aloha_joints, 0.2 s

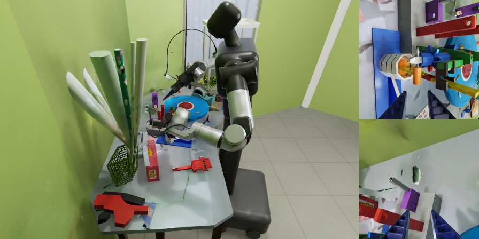R joints -22 -59 39 -127 -25 35 -24, 415 -93 184, 69 52 -51, 27 -83 -49, 28. L joints 8 51 0 -120 88 59 71, 305 174 156, 35 -68 -64, 0 -68 73, 27. Camera 58 1124 886, 17 -81 -57, -98 -20 0
[0.135, 0.898, 0.007, -2.097, 1.527, 1.033, 1.242, 0.26, -0.375, -1.037, 0.678, -2.208, -0.436, 0.615, -0.414, 0.28]

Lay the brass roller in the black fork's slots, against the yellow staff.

[0.135, 0.898, 0.007, -2.097, 1.527, 1.033, 1.242, 0.27, -0.161, -1.110, 0.640, -2.166, -0.257, 0.418, -0.569, 0.28]
